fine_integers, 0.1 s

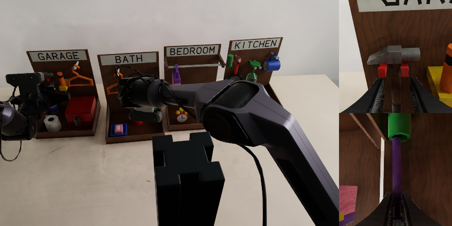R 522 1 131, 85 -19 -49, 21 98 -1, 8. L 548 327 122, 99 2 -14, 3 -100 1, 28. Camera -132 -8 579, 76 -5 -65, -7 -100 0
52245,76,13069,2133,20724,-1410,815,54773,32661,12246,-23597,-361,-20557,2799

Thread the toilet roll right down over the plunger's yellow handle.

52187,249,12470,2050,20793,-1341,0,50415,32773,11483,-24189,-201,-19835,2758
